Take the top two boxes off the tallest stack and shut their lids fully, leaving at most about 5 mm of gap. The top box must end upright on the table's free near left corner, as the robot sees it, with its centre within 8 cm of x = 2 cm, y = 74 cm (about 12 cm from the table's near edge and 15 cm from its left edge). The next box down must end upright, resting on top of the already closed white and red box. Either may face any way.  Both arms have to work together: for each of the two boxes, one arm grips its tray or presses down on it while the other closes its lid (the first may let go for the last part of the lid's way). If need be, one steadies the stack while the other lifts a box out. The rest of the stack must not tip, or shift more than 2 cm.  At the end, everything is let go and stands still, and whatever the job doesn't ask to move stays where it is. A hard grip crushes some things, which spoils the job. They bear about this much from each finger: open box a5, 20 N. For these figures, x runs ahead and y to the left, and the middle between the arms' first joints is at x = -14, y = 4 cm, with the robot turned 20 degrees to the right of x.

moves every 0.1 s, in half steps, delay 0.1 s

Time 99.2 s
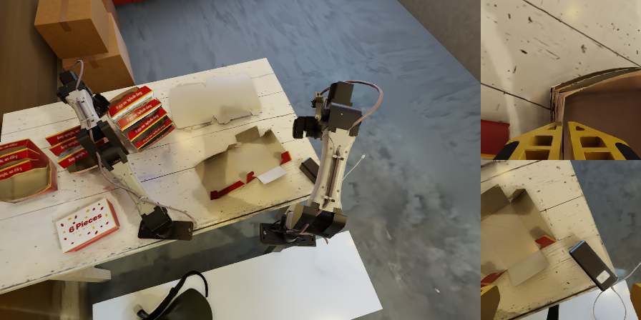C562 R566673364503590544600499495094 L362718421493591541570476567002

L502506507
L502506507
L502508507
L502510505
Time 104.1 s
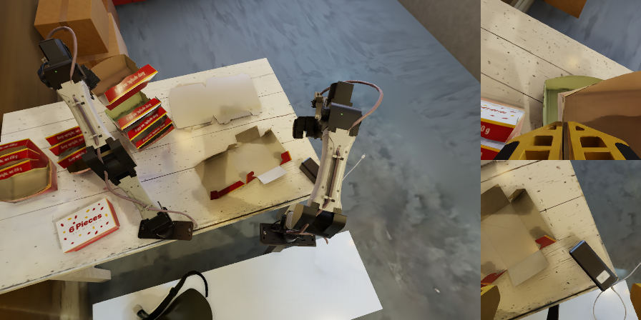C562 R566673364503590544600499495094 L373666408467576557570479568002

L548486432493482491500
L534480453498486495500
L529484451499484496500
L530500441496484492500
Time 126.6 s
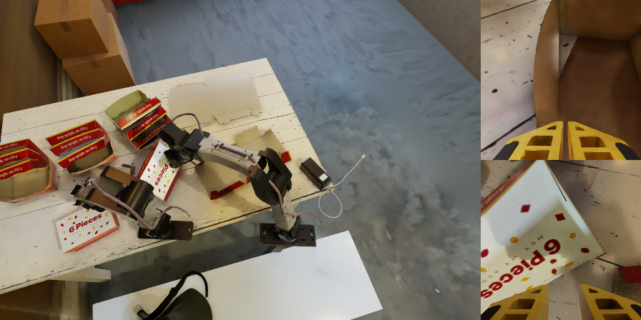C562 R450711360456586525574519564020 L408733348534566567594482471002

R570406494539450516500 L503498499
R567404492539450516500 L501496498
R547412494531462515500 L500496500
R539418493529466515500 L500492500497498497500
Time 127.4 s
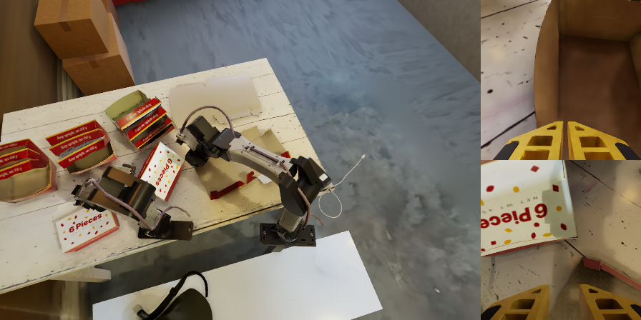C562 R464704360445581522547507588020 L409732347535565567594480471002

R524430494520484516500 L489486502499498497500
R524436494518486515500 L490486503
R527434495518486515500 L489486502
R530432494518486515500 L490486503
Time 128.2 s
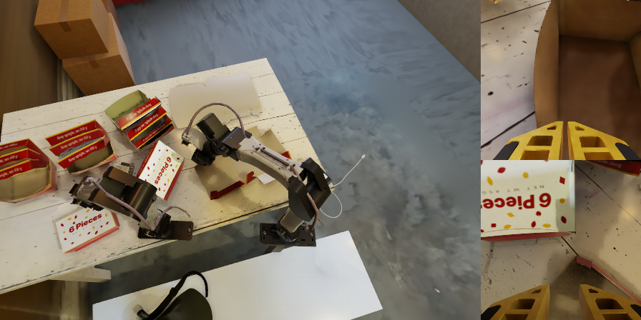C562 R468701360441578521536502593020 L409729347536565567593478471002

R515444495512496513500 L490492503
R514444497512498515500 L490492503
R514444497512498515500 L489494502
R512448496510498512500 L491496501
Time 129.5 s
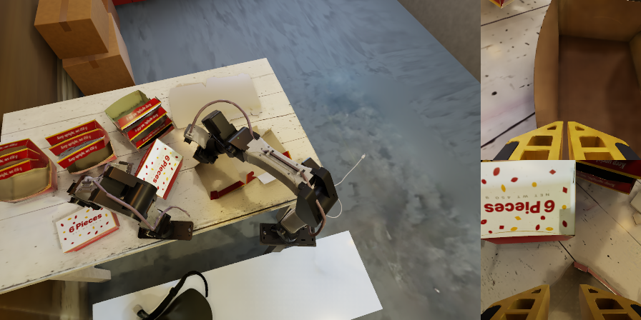C562 R469694359436573523534500594020 L408726346536565567593475475002

L471414475516474504500
L458406463518466509500
L450412456519462511500
L446432450517460512500
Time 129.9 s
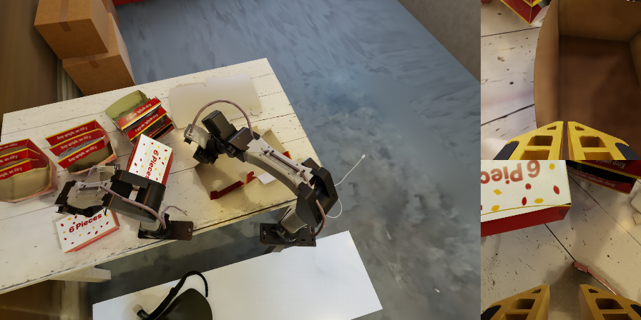C562 R470694359436573523534500594020 L403712339523561576596472494002

L445446448512462513500
L459466462509474512500
L455472460506474513500
L451476454505468508500
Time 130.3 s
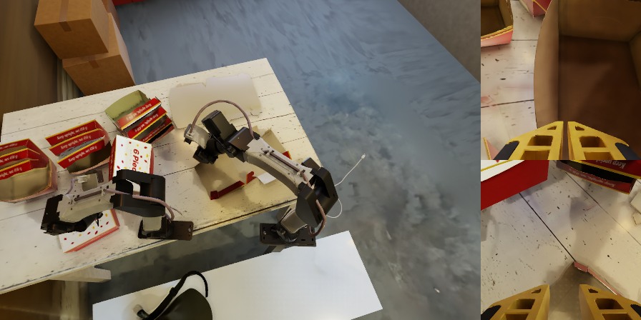C562 R470694359436573523534500594020 L396705331505560580596475513002

L455480460506472507500
L452486457505472504500
L445490452506468502500
L448492456506470502500
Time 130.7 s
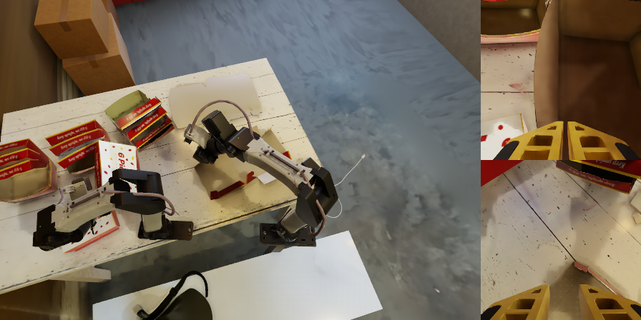C562 R470694359436573523534500594020 L388702323489560580593477529002

L444494454506468502500
L440494448506464502500
L443494452506466500500
L443494452507466498500
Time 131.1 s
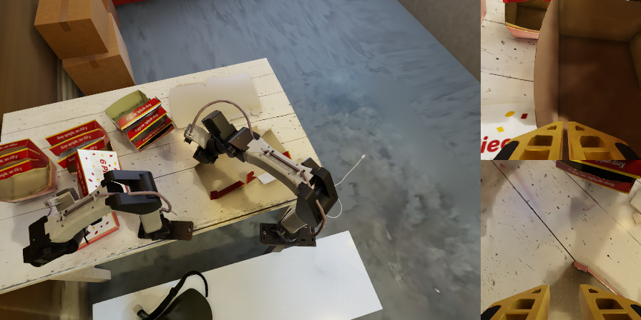C562 R470694359436573523534500594020 L379702314475560576587480545002

L436494449507462498500
L441494453508464496500
L440492455510464495500
L437494451510462495500
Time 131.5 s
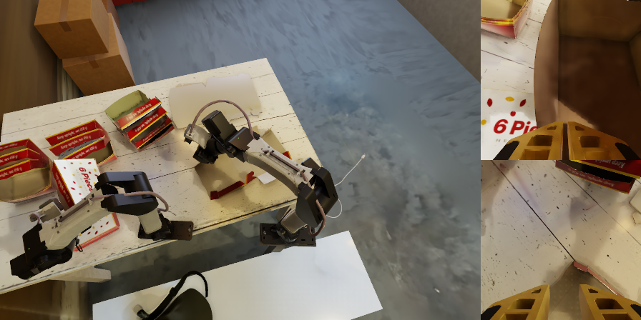C562 R470694359436573523534500594020 L369702306461560570578482559002

L439494452510462495500
L441496453512462491500
L435496451512460491500
L439498452512462491500
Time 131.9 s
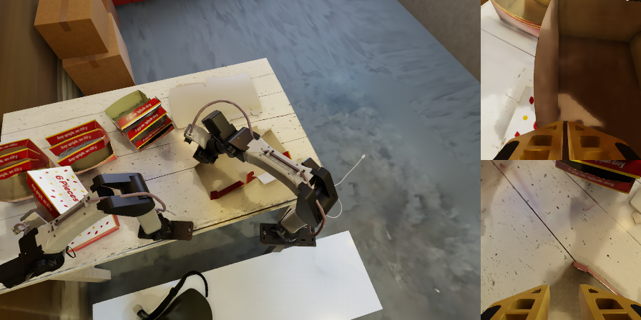C562 R470694359436573523534500594020 L358701298447558562567483573002

L440504448510460491500
L438508443510460491500
L438510443508460490500
L437514441509460488500
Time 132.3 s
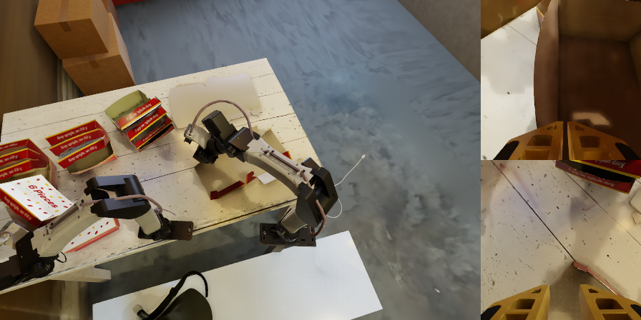C562 R470694359436573523534500594020 L347701291437557552553482583002

L435516438506460489500
L432518437505462491500
L454518456505470491500
L454522456503472491500
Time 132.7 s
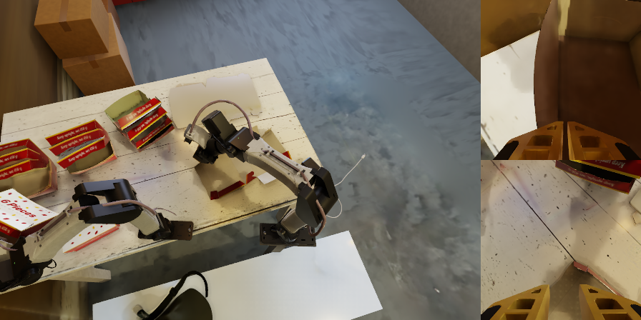C562 R470694359436573523534500594020 L337703281429558541536479591002

L446526450501472492500
L432534441500468494500
L451530459500474494500
L463548474501478492500
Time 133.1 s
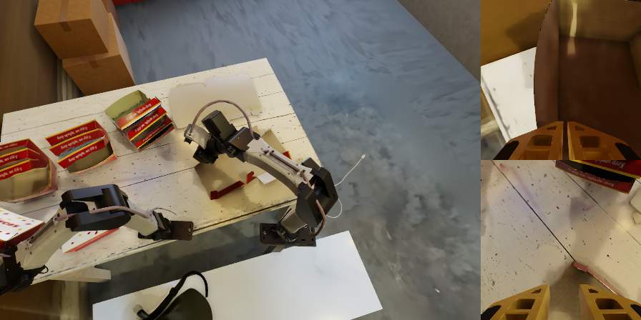C562 R470694359436573523534500594020 L328706273425559531523479595002

L464562481498482493500
L466586483499482491500
L484602492501484485500
L499604502504488484500
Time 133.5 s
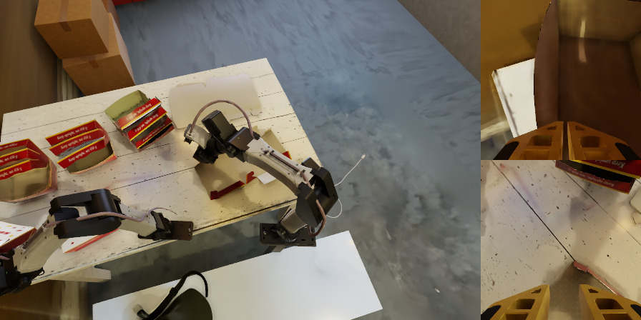C562 R470694359436573523534500594020 L322713270423559524515481597002

L505592508503492486500
L507570509502494490500
L507562509502496490500
L507558509501498492500
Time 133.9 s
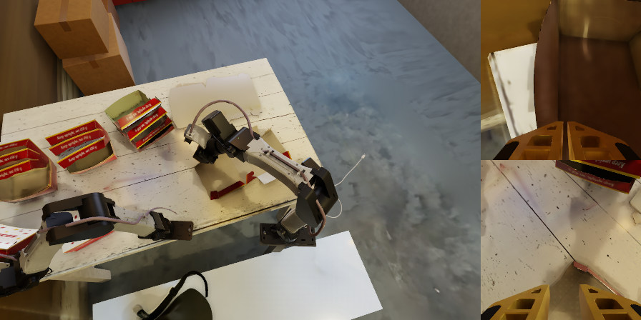C562 R470694359436573523534500594020 L321722270424561522511480597002

L507558509501498492500
L511554510502498490500
L511550510502500490500
L509548510499500491500
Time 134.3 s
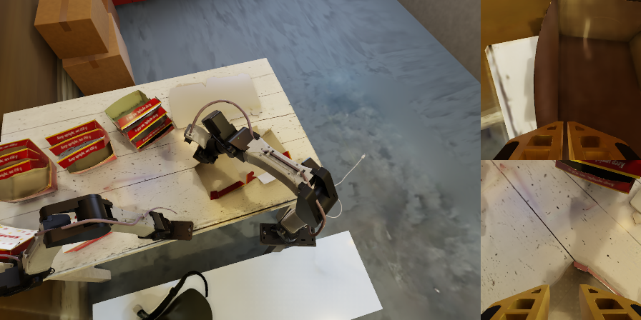C562 R470694359436573523534500594020 L321725270424561521511479597002

L509550510498500493500
L509550510498500493500
L511546510501500492500
L511540510501500492500
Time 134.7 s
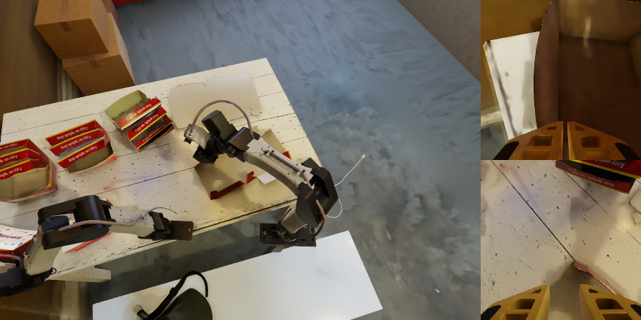C562 R470694359436573523534500594020 L321728270424562521510479597002

L509534510500500494500
L509532510500500494500
L509532510500500494500
L511534510500500494500
L510528508
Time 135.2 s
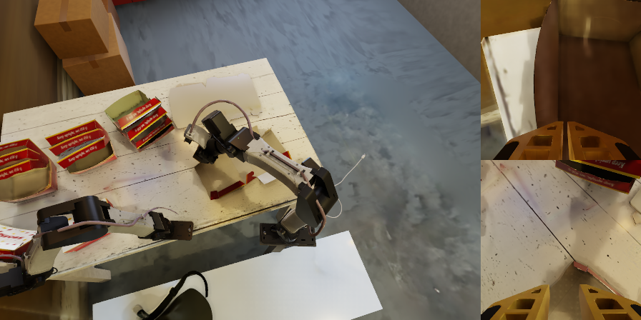C562 R470694359436573523534500594020 L321730270425563521510479597002

L505516504
hold
hold
hold
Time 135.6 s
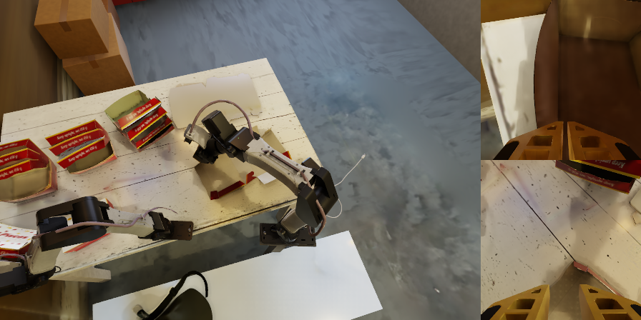C562 R470694359436573523534500594020 L322732271426564521510479597002

hold
L502502501
L502504501501502498500
L502504501501502498511
L500502500501502498511
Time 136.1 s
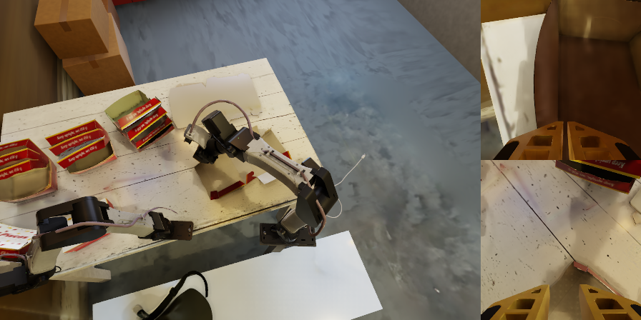C562 R470694359436573523534500594020 L322733271426564521509479597007

L500500500501500498505
hold
hold
hold
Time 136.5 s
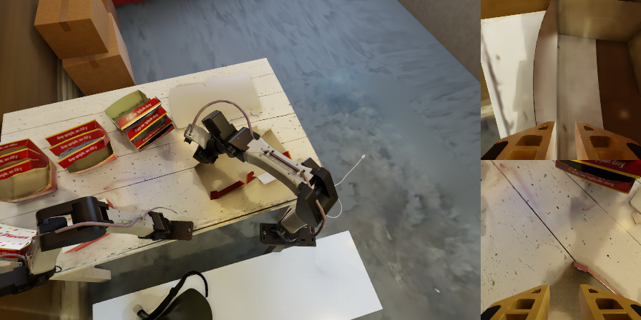C562 R470694359436573523534500594020 L323733271427565521509478597012

L496498499
L496496499
L497496497
L495494496
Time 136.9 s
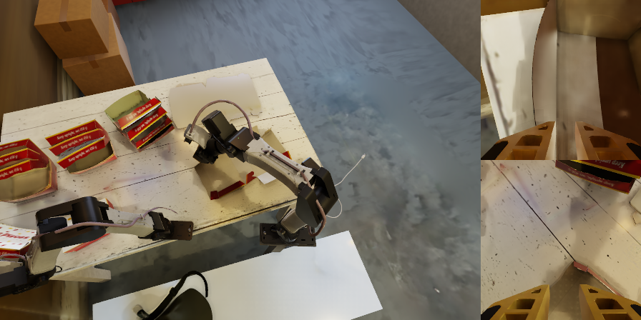C562 R470694359436573523534500594020 L323734271427565522509478597012

L494494498
L494494498
L497496497
L496496499
L498498499
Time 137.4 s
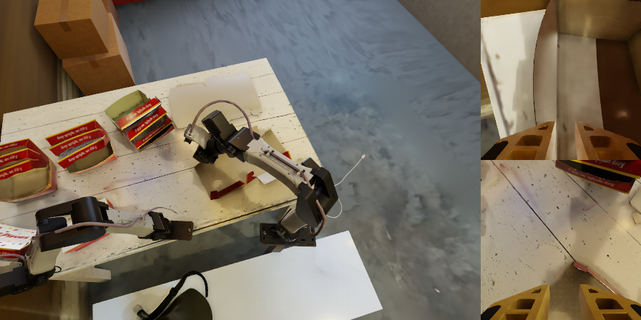C562 R470694359436573523534500594020 L322733271427565521509478597012

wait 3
L501496498
L503490499
L506482496
L507474492
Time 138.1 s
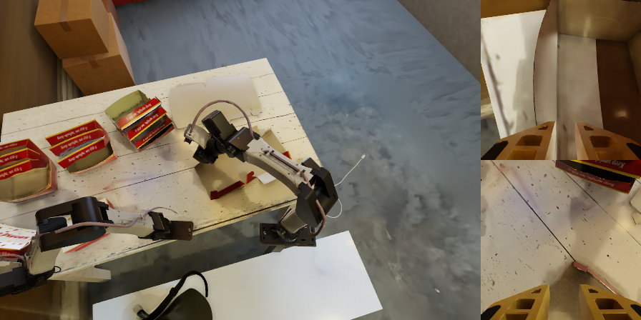C562 R470694359436573523534500594020 L323733271428566522509477597012

L512460483
L516446478495502507500
L528430470494502511500
L538416461493502514500
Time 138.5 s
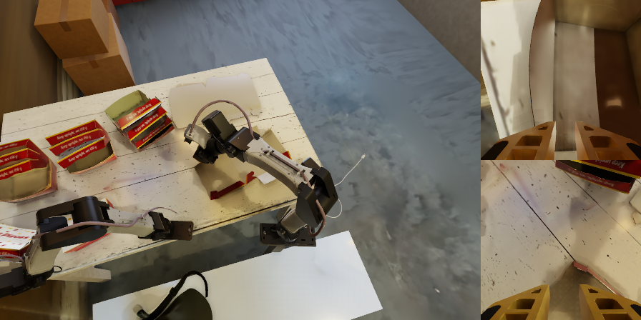C562 R470694359436573523534500594020 L326732271431569523508476597012

L554396462491500512494
L567384469489502507494
L543382488477500498500
L514384503464498493500
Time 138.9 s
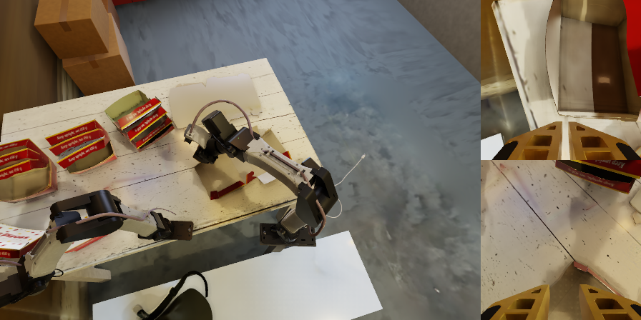C562 R470694359436573523534500594020 L335722267433571522506476597003

L498400512457494484500
L494414521455490477500
L480434525460480477500
L469448531463470478500
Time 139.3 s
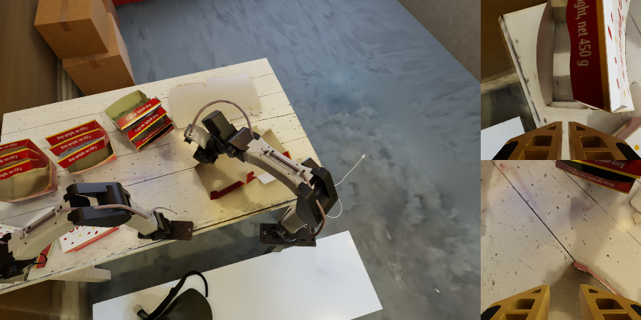C562 R470694359436573523534500594020 L334707274444583507506495600003

L473466520472470483500
L470490519479464482500
L466504522483460481500
L458502534485460484500
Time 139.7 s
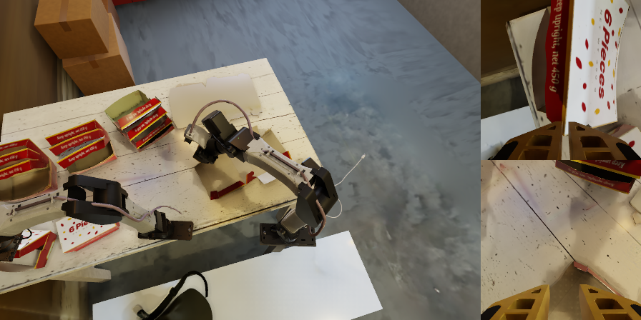C562 R470694359436573523534500594020 L328703283453588492496507600003

L456514528485462488500
L452524514486462491500
L464544489489470494500
L472556473492478497500
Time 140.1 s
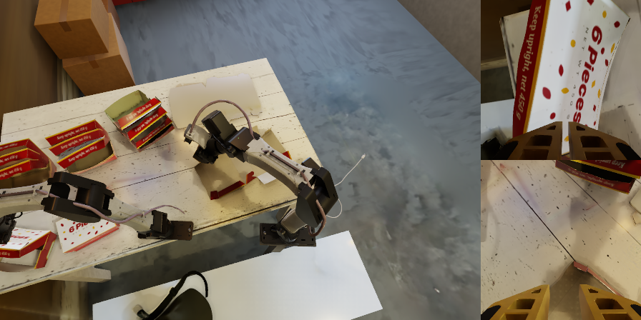C562 R470694359436573523534500594020 L320706290461591483486512598003

L482560455494484500500
L493568449494488498500
L508562454496490492500
L516566450497492490500
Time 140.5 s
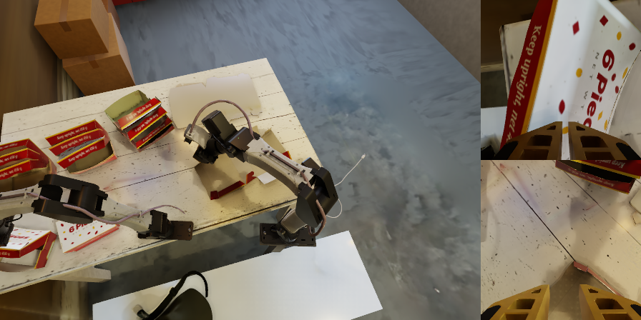C562 R470694359436573523534500594020 L314715286460589480481513597003

L514560456496494492500
L514556461496496492500
L516558468497498490500
L517554472499498491500
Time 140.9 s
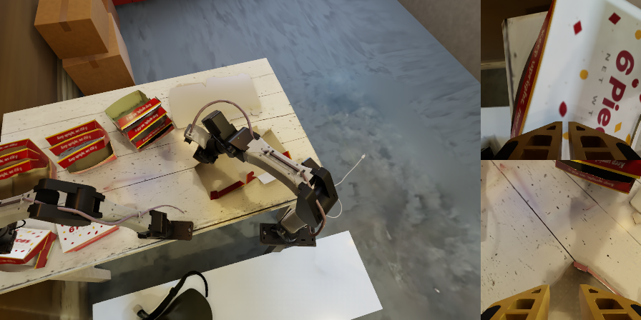C562 R470694359436573523534500594020 L313720283459589478479514597003

L518552475499498491500
L519544477499498491500
L520540482499498491500
L518538481500498494500
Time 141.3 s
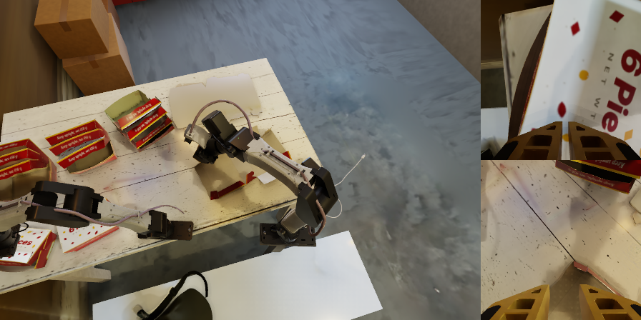C562 R470694359436573523534500594020 L313724281460589478479515597003

L518540481500498494500
L520544480501498492500
L520544482501498492500
L519538483501498492500
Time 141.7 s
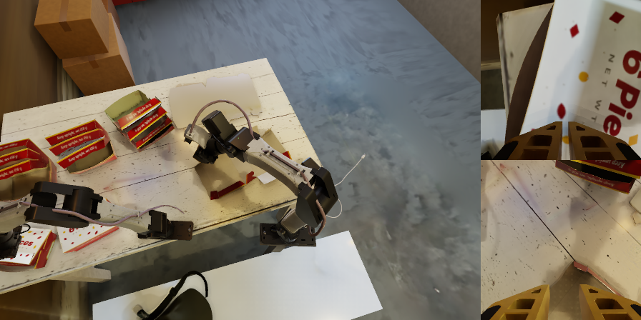C562 R470694359436573523534500594020 L313727281459589478479515597003

L521530484501498492500
L520526486501498492500
L518524485500496494500
L518524485500496494500
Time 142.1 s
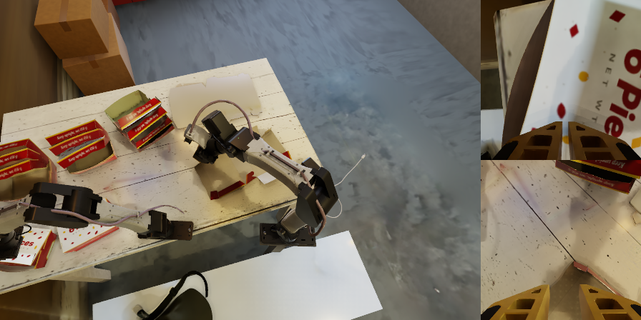C562 R470694359436573523534500594020 L313728281460589478479515597003

L521524484500496494500
L516520487500498494500
L510510491
L503504497
